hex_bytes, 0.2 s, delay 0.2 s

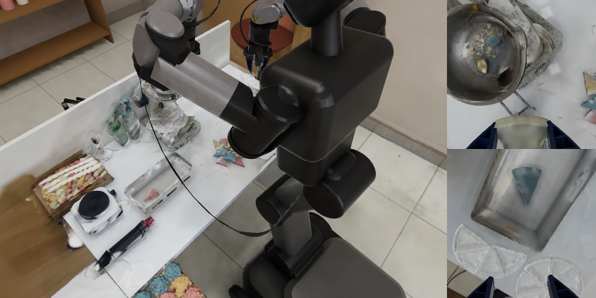R 149 846 1156, 0 100 0, -100 0 8, 39. L -148 632 888, -13 97 20, 99 12 7, 34. Camera 1011, 0 77 63, 100 0 0

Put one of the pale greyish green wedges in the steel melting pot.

800800800800800800A008387B48678047FB77CB43
